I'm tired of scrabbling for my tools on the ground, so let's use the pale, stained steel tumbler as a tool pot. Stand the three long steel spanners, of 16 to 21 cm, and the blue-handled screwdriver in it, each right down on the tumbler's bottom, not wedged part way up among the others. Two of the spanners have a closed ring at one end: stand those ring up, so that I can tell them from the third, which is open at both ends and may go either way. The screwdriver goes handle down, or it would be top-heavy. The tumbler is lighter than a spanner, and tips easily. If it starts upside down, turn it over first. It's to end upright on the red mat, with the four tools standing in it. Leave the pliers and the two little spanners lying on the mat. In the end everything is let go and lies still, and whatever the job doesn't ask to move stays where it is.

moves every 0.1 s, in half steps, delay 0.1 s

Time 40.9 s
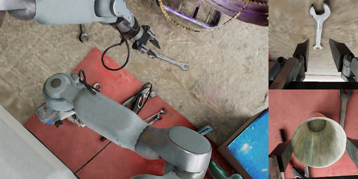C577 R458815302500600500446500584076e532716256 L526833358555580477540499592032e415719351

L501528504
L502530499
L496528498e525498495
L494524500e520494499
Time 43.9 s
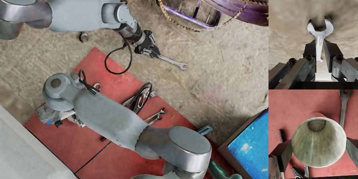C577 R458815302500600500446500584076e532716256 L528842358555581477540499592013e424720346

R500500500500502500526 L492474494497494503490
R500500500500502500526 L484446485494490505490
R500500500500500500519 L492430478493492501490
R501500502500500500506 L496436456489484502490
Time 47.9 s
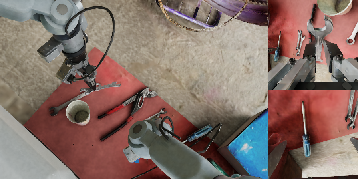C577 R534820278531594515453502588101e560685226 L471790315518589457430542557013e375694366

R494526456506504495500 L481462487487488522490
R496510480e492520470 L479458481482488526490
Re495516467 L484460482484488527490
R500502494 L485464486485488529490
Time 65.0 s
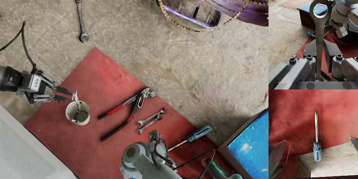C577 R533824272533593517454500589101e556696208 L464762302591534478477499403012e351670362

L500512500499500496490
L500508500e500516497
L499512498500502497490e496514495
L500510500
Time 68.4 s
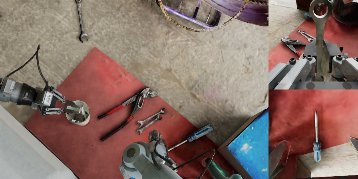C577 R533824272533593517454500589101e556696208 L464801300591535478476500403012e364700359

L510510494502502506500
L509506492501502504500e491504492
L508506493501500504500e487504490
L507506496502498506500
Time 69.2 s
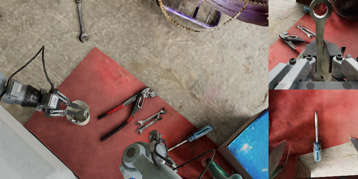C577 R533824272533593517454500589101e556696208 L466803299589541479476501403012e364701358

L502500499500500500514
L500500500500500500510
L500500500500500500506
hold
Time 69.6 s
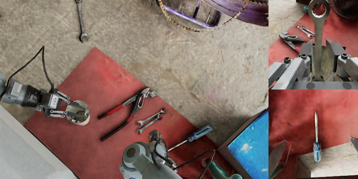C577 R533824272533593517454500589101e556696208 L466803299589541479476501403022e363700358

L474486506
L449470514498498501500
L435466519e434446491
L460476508e453466488
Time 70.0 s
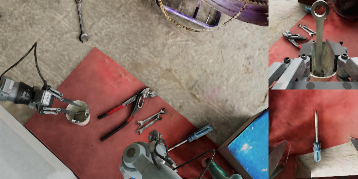C577 R533824272533593517454500589101e556696208 L458798301589541479477500403022e358695358

L469486529491488508500
L467486547483478514500
L473490536491484511500
L495500531491484511500
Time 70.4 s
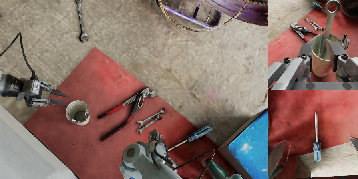C577 R533824272533593517454500589101e556696208 L452797308588546485487493401022e351688356

L505512546485474516500e484490493
L510514557483472517500e482490492
L510516555483472517500
L510516557483472517500
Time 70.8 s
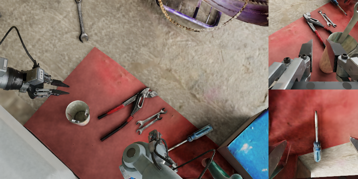C577 R533824272533593517454500589101e556696208 L453800320583556497510480403022e348685356

L511514559482472516500
L512514566485472516500
L512516566483472517500
L512514569483472517500
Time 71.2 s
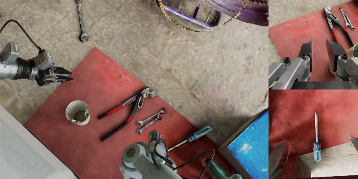C577 R533824272533593517454500589101e556696208 L455805333574567505534469411022e349684357

L510512570485474516500
L508506546492484509500
L505508549494484508500e496502495
L500518561486478515500e497506497
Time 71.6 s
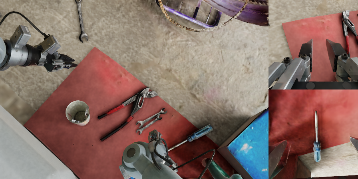C577 R533824272533593517454500589101e556696208 L456807343566575509550465421022e349683357

L503512556491482511500
L503510558492482509500
L498518562488478513500
L502512567492482509500
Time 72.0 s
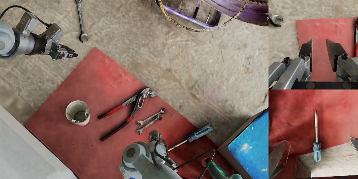C577 R533824272533593517454500589101e556696208 L456811355557582511565464433022e350684358

L501510565492484509500
L495514570489480512500
L498512575492480512500
L496512575492480512500
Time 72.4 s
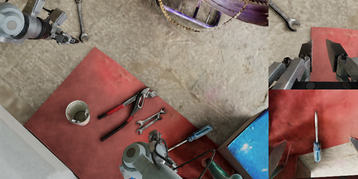C577 R533824272533593517454500589101e556696208 L455813367548587511576465446022e353685359

L494514576489480512500
L493512577491480511500
L491512579490478513500e518520503
L490514577487476516500e525526505
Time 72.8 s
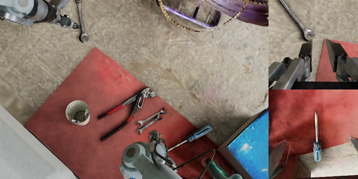C577 R533824272533593517454500589101e556696208 L454816380538592509586468461022e357688361

L494512563491480511500
L492514565490478513500
L490516569484474519500
L498512575484472519500
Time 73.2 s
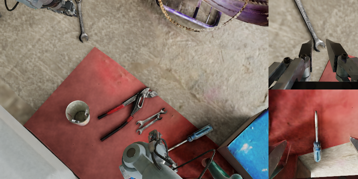C577 R533824272533593517454500589101e556696208 L453820391527596504594475479022e364692362

L493512572487470516500
L495508546493482511500
L493508538493484511500
L496510532489482512500
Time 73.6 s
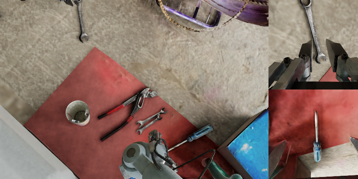C577 R533824272533593517454500589101e556696208 L452822401517599499599483496022e374696365

L499508535491482511500
L495504528495488507500
L494504524497490508500
L494506518494488508500
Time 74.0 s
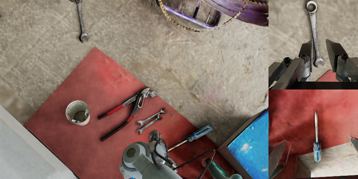C577 R533824272533593517454500589101e556696208 L452823405510599495599490506022e381699365

L502504517495490507500e526524494
L494506521495490507500e523524490
L499508514494488505500
L492508515495488507500
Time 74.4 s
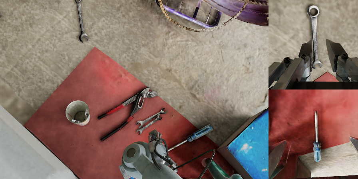C577 R533824272533593517454500589101e556696208 L453824408507599491599495513022e387702365

L495504512498494504500
L497502508
L495500504e500510494
L497500503e500510494
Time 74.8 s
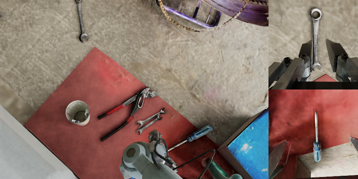C577 R533824272533593517454500589101e556696208 L452824410505599491599496516022e390703364

L497504497
L496504498
hold
hold
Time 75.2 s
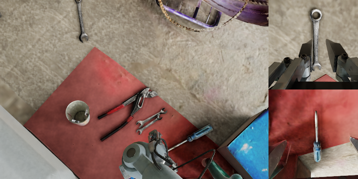C577 R533824272533593517454500589101e556696208 L452824409505599491599496516022e389704364

hold
hold
hold
L499528498498500501509
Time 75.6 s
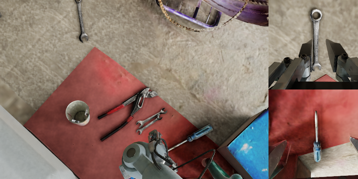C577 R533824272533593517454500589101e556696208 L452824409505599491599496516022e390704364

L499552498498500501509
L496556495498498501507
L490540501
L493530504
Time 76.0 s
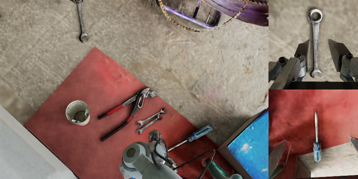C577 R533824272533593517454500589101e556696208 L453834409505599490599497516030e397708362

L497528503
L497526500
L494520500e512514490
L494516502
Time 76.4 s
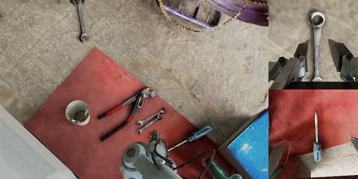C577 R533824272533593517454500589101e556696208 L452839409504599490599497516030e401710360

L500510500
L501508502
L500510500
L500512500
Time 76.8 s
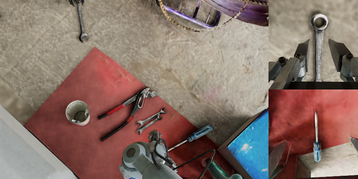C577 R533824272533593517454500589101e556696208 L452841409505599490599497516030e403712359

L498512501
L498508501
hold
hold
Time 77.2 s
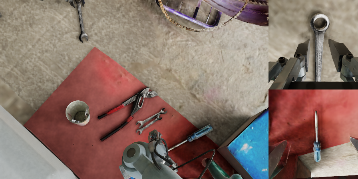C577 R533824272533593517454500589101e556696208 L452842409505599490599497517030e405713358

hold
hold
L501500502502500499470
L501502502502500499470
L498502501500500500482
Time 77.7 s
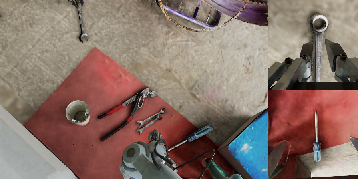C577 R533824272533593517454500589101e556696208 L452842409505599490599496517015e404713358

L497502500500500500487
L497502500500500500487
L497502500500500500487
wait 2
L501458492503500495490
L503416485505498488490
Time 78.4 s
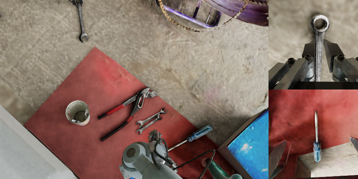C577 R533824272533593517454500589101e556696208 L451840409506599491598496518015e397711359

L517414467510500475490
L537434445515504466490
L528450426518508466490
L521452432521508469490e388476467
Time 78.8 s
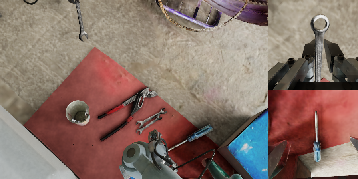C577 R533824272533593517454500589101e556696208 L453826403525597504595475517015e371704359

L521452429523508472490e406478467
L524452430523508472490
L518454429526512475490
L515456432529512478490
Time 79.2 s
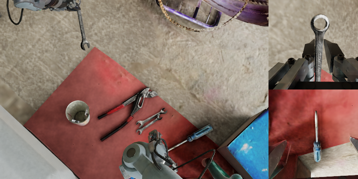C577 R533824272533593517454500589101e556696208 L456816393544587522589455504015e354698353

L513460426526514481490
L513460426527516482490
L510458431528516484490
L510458428527516485490
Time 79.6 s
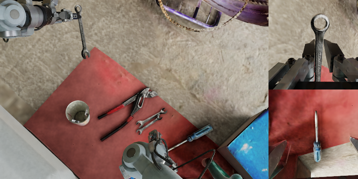C577 R533824272533593517454500589101e556696208 L458807381557574535582445483015e346693350

L510458431528518487490
L508458433528518487490
L505460432526518488490e480502480
L505460432528520489490e480504477
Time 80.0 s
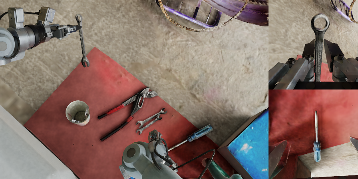C577 R533824272533593517454500589101e556696208 L460798368569559541572444459014e342692348

L505456435528520489490
L507456434526520491490
L505456435525522492490
L504454436525524492490
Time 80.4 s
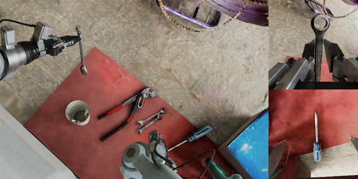C577 R533824272533593517454500589101e556696208 L462789354580545540560450437014e339692344

L502452438526524494490e477494480
L502452435526524494490e474494475
L502450438523524493490
L505448441523526493490
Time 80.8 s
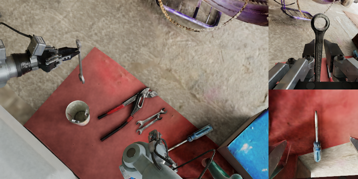C577 R533824272533593517454500589101e556696208 L462780342588534533545461420014e336691342

L506444439523526493490
L504444436522526495490
L504442434522528495490e483468496
L504442434520530496490e485466497
